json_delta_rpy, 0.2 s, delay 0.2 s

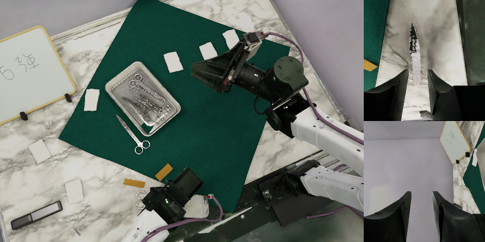R 366 -140 249, 80 60 -2, -2 -1 -100, 34. L 117 93 19, -1 2 -100, -92 38 1, 32. Camera 155 -2 774, 21 -9 -97, -40 -91 0

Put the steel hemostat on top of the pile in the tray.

{"left": {"grip": 0.38}}
